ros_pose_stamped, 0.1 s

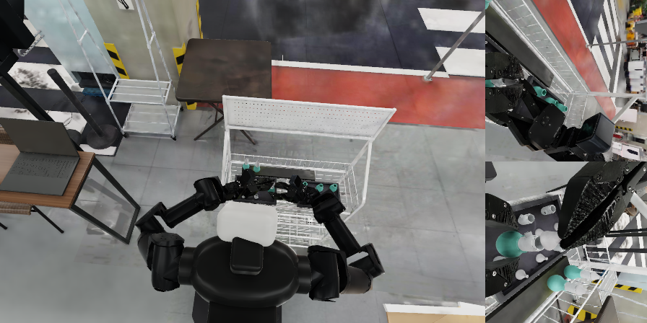R 452 -121 106, 35 73 -58, 90 -43 1, 37. L 444 -110 205, 45 -78 -43, -86 -51 3, 6. Camera -101 12 1335, 50 2 -87, 7 -100 2
right_pose: {position: {x: 0.4515, y: -0.1207, z: 0.1061}, orientation: {x: -0.751, y: -0.476, z: -0.388, w: 0.242}}
right_gripper: {position: 0.0372}
left_pose: {position: {x: 0.4435, y: -0.1100, z: 0.2048}, orientation: {x: 0.738, y: -0.414, z: 0.457, w: 0.274}}
left_gripper: {position: 0.0058}

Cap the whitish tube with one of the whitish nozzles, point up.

right_pose: {position: {x: 0.4501, y: -0.1224, z: 0.1028}, orientation: {x: -0.752, y: -0.476, z: -0.386, w: 0.242}}
right_gripper: {position: 0.0000}
left_pose: {position: {x: 0.4439, y: -0.1101, z: 0.2062}, orientation: {x: 0.737, y: -0.413, z: 0.458, w: 0.274}}
left_gripper: {position: 0.0000}
